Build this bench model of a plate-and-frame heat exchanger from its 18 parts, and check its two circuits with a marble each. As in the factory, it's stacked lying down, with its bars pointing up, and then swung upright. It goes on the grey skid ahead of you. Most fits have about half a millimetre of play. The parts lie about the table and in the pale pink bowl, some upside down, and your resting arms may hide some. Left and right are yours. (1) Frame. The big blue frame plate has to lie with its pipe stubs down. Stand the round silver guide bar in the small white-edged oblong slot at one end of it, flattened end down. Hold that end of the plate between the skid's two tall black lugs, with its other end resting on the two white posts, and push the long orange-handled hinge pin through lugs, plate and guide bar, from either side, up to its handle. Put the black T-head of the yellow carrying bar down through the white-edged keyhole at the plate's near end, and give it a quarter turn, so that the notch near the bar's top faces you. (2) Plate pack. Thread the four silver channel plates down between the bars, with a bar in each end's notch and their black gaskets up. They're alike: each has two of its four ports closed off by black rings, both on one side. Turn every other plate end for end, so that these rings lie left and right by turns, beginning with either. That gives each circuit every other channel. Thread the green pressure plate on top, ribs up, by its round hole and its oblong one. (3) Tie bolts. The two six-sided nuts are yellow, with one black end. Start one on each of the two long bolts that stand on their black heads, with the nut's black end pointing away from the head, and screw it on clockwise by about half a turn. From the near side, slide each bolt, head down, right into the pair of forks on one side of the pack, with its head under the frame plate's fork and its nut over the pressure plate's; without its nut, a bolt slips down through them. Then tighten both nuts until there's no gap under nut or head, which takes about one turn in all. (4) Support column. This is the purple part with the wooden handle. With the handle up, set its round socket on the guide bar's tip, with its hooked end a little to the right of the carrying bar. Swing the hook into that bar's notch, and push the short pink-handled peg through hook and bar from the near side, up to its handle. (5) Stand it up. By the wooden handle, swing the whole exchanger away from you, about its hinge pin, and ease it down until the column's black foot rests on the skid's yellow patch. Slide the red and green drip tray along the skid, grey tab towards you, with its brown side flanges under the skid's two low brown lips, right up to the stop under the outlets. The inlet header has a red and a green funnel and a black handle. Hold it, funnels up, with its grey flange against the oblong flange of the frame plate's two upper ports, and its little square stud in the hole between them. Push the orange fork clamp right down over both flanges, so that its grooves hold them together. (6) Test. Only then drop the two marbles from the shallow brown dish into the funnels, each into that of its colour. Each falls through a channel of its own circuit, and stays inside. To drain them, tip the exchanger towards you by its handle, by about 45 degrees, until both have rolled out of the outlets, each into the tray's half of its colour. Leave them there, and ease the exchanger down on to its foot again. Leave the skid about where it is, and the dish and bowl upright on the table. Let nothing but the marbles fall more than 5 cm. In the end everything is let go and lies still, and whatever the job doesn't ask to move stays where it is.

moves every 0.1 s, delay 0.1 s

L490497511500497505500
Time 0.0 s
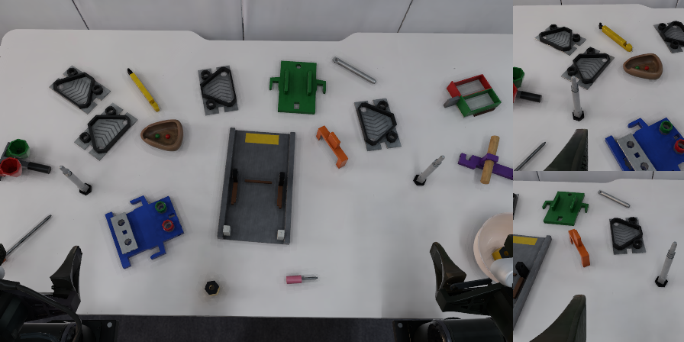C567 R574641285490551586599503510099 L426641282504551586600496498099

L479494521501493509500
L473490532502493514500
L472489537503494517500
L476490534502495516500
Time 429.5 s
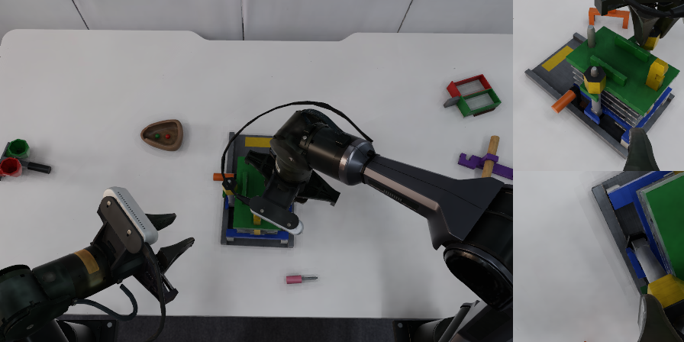C567 R516681316502600503411500546025 L472652292563559550564497423040

R500499510503500501490
R500499511503500501490
R500500510504500500490
R501499509503500500490
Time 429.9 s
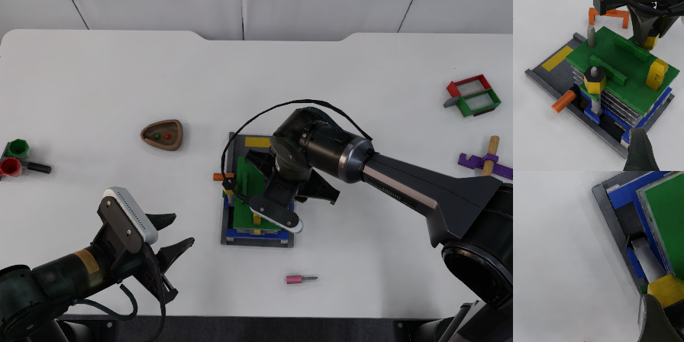C567 R516681316502600502411500546025 L472652292563559550564497423040

R501499509503500500490
R501500509503500500490
R501500509503500500490
R501499509503500501490
R501499508503500501490
R501500508503500500490
R500500507503500500490
R500499506
R500499506
R499500505
R499500504
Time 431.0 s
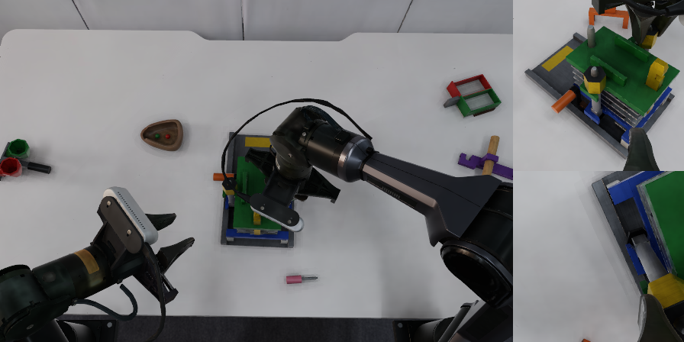C567 R516681317502600503411500546025 L472652292563559550564497423040

R499499503
R499499503
R499500502
R499500502
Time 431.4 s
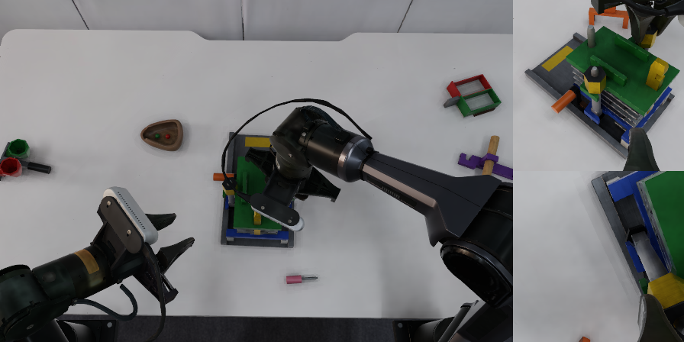C567 R516681317502600504411500545025 L472652292563559550564497423040

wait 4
R499500500501501501490
hold
R499500500503501501490
R499499500504501501490
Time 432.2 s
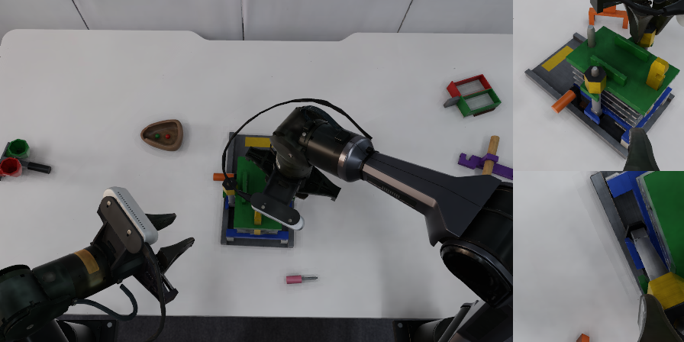C567 R516681318502600505411500545025 L472652292563559550564497423040

R499499500504500501490
R499499500504500501490
R499499500504500501490
R499499500504501501490
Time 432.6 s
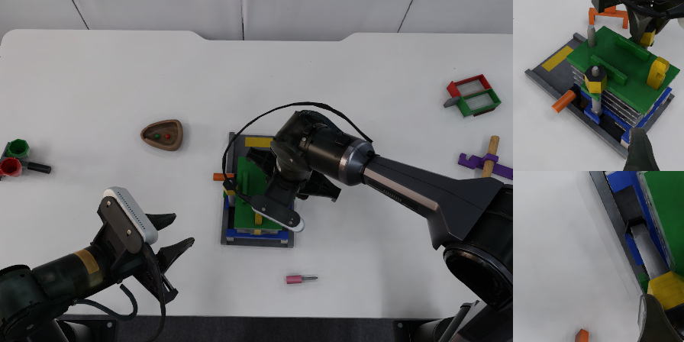C567 R517681318503600509411499545025 L472652292563559550564497423040

R498499500503501501490
hold
hold
hold
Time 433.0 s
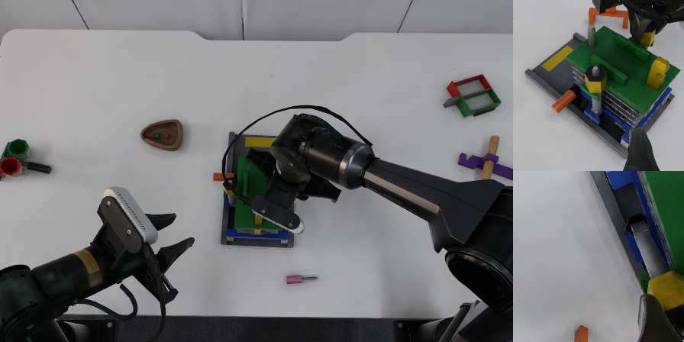C567 R517681318503599510411498545025 L472652292563559550564497423040

R498499500
R498499500
R498499500
R498499500
R498499499
R498499499
R498499499
R498499500
R498499500
R498499499501499502490
R498499499501497502490
R497499499501496502490
R497499499501495502490
R497499499501495502490
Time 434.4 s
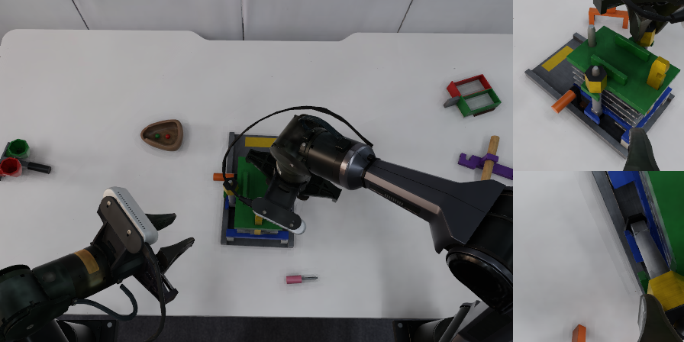C567 R517681318503599511409498542025 L472652292563559550564497423040

R496499499501494502490
R496499499501496502490
R497498499500497502490
R496498497
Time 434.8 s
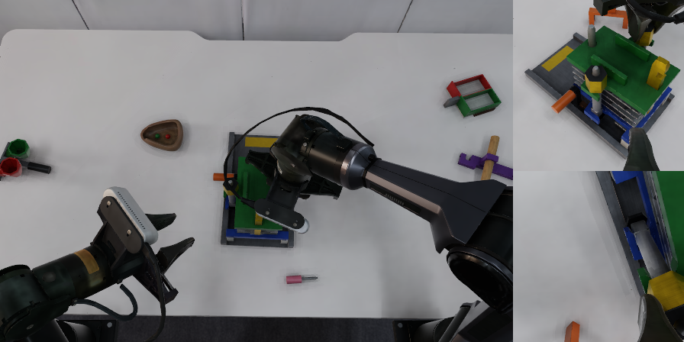C567 R517681319502599512408497538025 L472652292563559550564497423040

R496498496
R496498495
R496498495
R497498496
R497498496
R497498496
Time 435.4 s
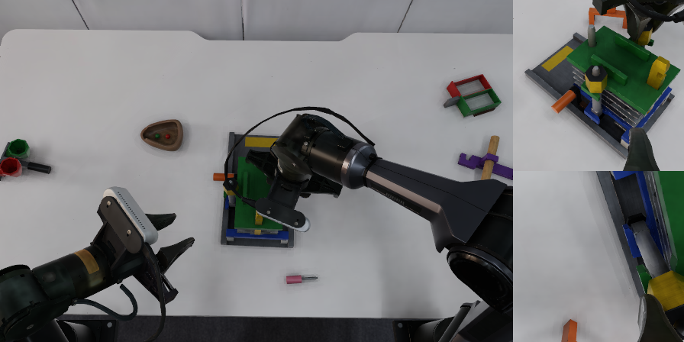C567 R517681320502599512407497537025 L472652292563559550564497423040

R498499496
R498499497
R499499498
R499499498
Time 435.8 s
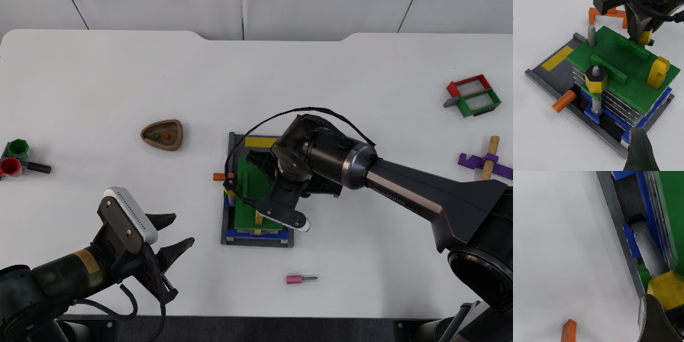C567 R517681319501599512407497537025 L472652292563559550564497423040

R499499498
R499499498
R499499498
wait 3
R499499499501500500490
R499499499502500499490
R499499498503500499490
R499500499504500499490
R499500499504500500490
R498501500504500500490
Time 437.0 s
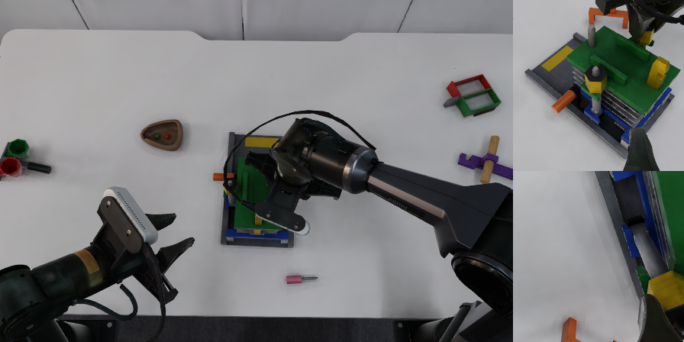C567 R516681319502599515407496537025 L472652292563559550564497423040

hold
R498501501
R499501501
R499501502
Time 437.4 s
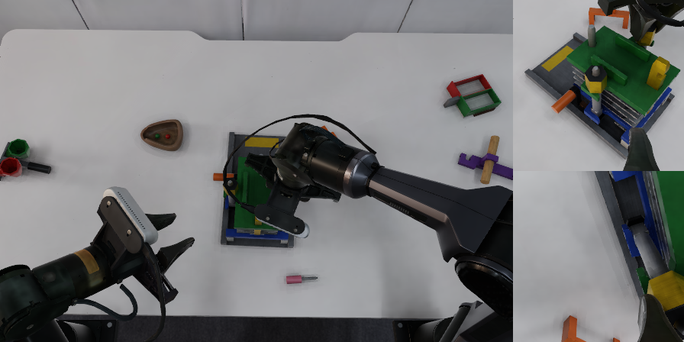C567 R516681318502599517407495538025 L472652292563559550564497423040

R499501502
R499501502
hold
hold
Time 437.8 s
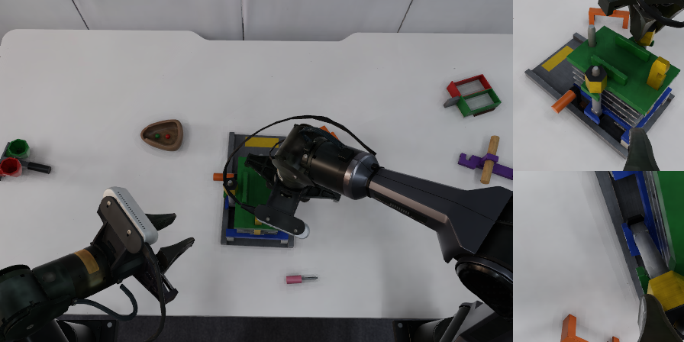C567 R516681319502598518407495537025 L472652292563559550564497423040

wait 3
R499500500500500500514
R499500500500500500510
R499500500500500500508
R508503496497500496500
R508503496497500496500
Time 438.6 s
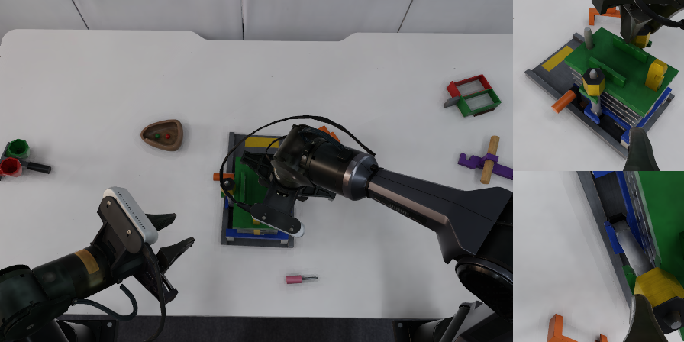C567 R514680320498598520408491537035 L472652292563559550564497423040

R508502496498500496500
R508503496498500497500
R507503497498500497500
R506502497498500497500
R505502498498501498500
R504502498
R502502499
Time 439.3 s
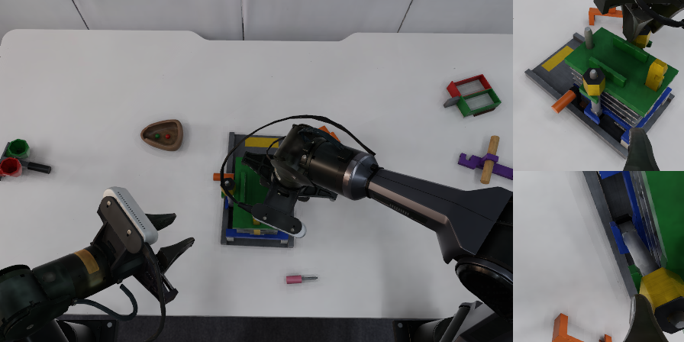C567 R515680319500598519408493537035 L472652292563559550564497423040

R501502499
R501501499
R501501499
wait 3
R501501500495499499500
R502501500490499499500
R501501500486499499500
R500501500485499500500
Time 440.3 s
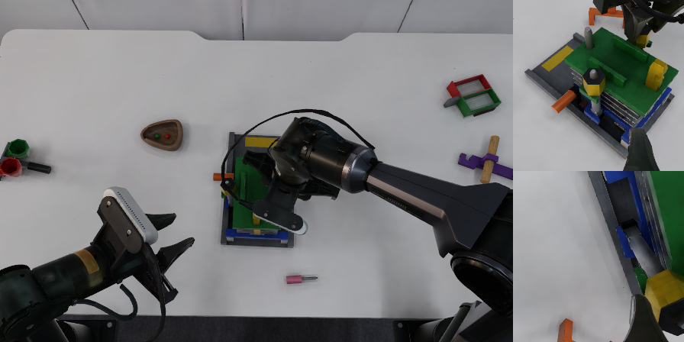C567 R515680319501599510408497538035 L472652292563559550564497423040

R500501499489499500500
R499501499494499500500
hold
hold
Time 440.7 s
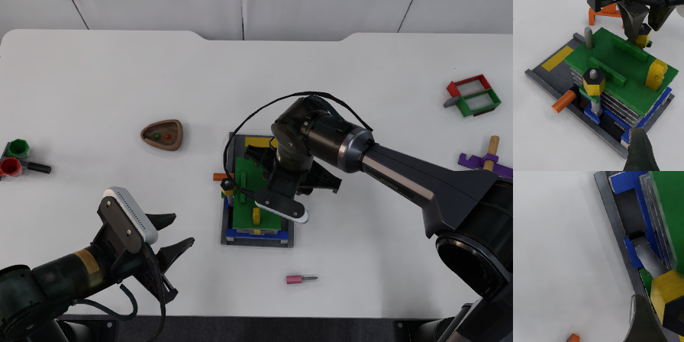C567 R516681319501600501408501538035 L472652292563559550564497423040

R499500501500500500488
R499500501500500500488
R499500501500500500494
hold
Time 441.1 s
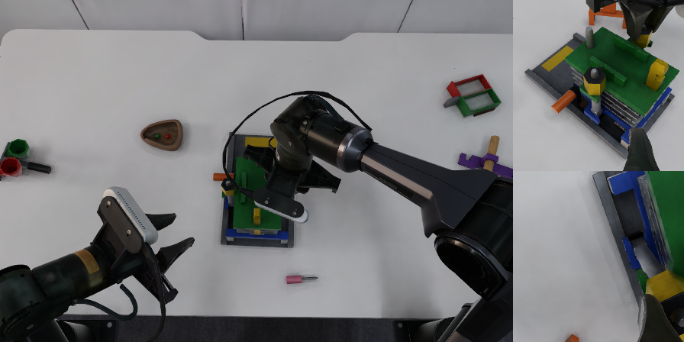C567 R516680319501600501408501538025 L472652292563559550564497423040

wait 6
R500500500
R501500500
R502500499
R502500498
R502500498500508501500
R502500498500516501500
R502500498500535501500
R502500498500550501500
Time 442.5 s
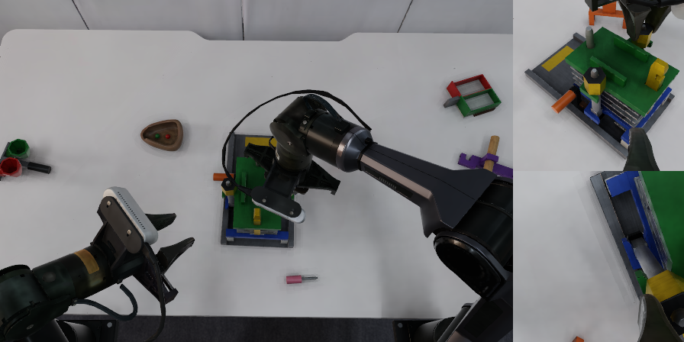C567 R516681319501600500413501550025 L472652292563559550564497423040

R502500498500561501500
R503500498500564501500
R503500498500565501500
R503500498499564501500
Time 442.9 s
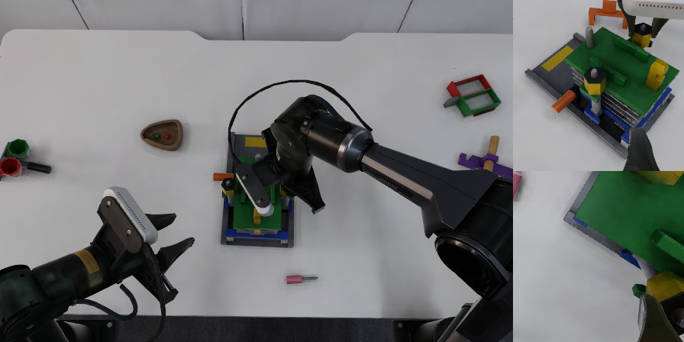C567 R515681318501600499465501594025 L472652292563559550564497423040

R503500498499564500500
R503500498500564500500
R502500498500564500500
R502500499500564500500
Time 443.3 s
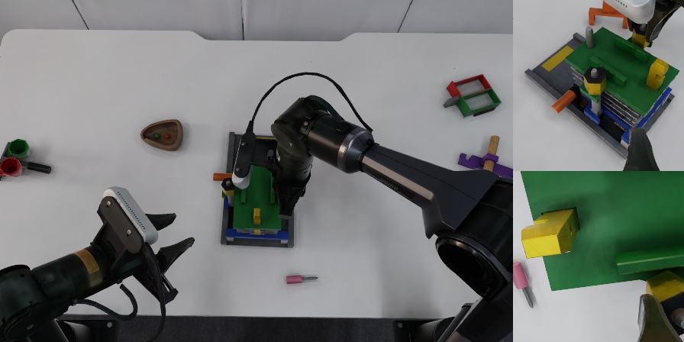C567 R515681319501600499534501594025 L472652292563559550564497423040

R502500499500564500500
R502500499500564500500
R502500499500564500500
R502500499500564500500
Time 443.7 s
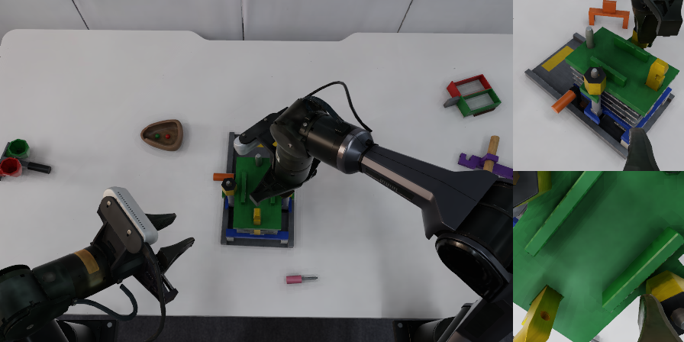C567 R514680319500600498587501549025 L472652292563559550564497423040

R502500499500564500500
R502500499500564500500
R502500499500564500500
R502500499499564500500
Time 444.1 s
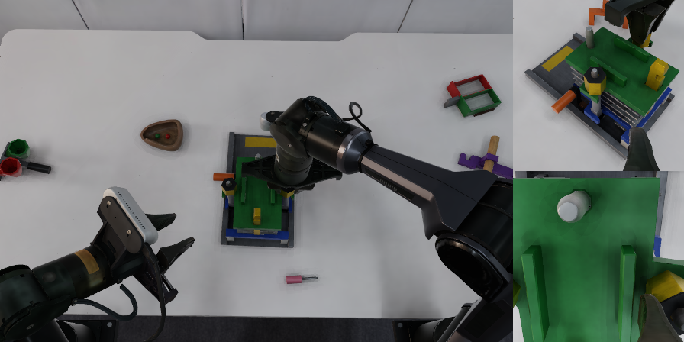C567 R515681319499600498598500480025 L472652292563559550564497423040

R501500500500564500500
R501500500499564500500
R501500500500544500500
R502500500500524499500
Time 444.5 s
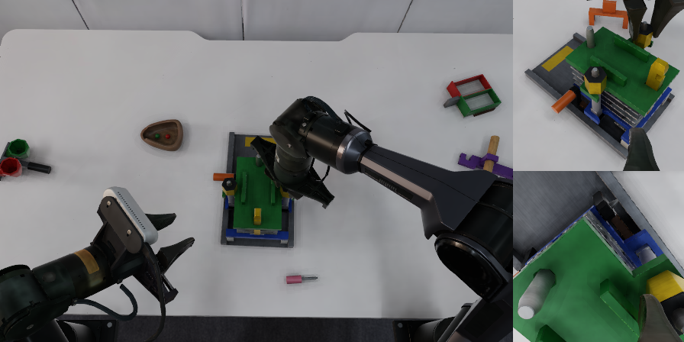C567 R515681320499600499565500424025 L472652292563559550564497423040

R502500499500509499500
R501500500500503499500
R501500500
R502500499
